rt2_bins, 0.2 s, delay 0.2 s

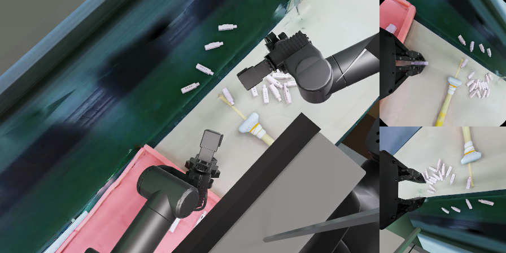R 364 -421 154, 23 -36 -90, 94 -15 31, 49. L 308 -92 20, 20 -43 -88, -91 -41 -1, 13. Camera 160 135 1331, 18 -19 -96, -73 -69 0

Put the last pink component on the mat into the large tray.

0 128 128 128 128 128 128 136 127 128 144 128 129 128 255
